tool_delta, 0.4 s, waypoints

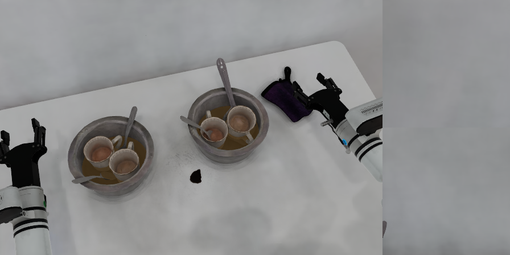R 278 676 475, -38 19 90, 92 0 39, 62. L -356 645 331, -32 2 95, 93 -19 32, 62. Camera 801, 0 88 47, 100 0 0

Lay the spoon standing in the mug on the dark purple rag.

R520478495521482494495
